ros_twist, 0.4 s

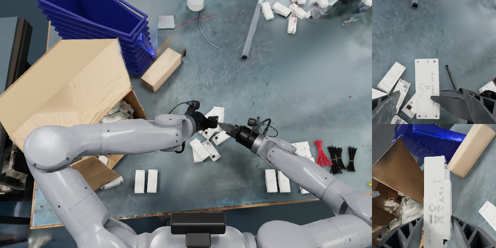R 439 -116 208, 57 78 -26, 32 -49 -81, 26. L 432 -64 284, 48 -54 -69, -33 -84 43, 61. Camera 50 34 1220, 36 -1 -93, 0 -100 1

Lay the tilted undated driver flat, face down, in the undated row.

right_twist: {linear: {x: 0.000, y: 0.000, z: 0.000}, angular: {x: 0.00, y: 0.00, z: 0.00}}
right_gripper: {position: 0.009}
left_twist: {linear: {x: 0.057, y: -0.051, z: -0.097}, angular: {x: -0.27, y: 0.11, z: -0.13}}
left_gripper: {position: 0.054}
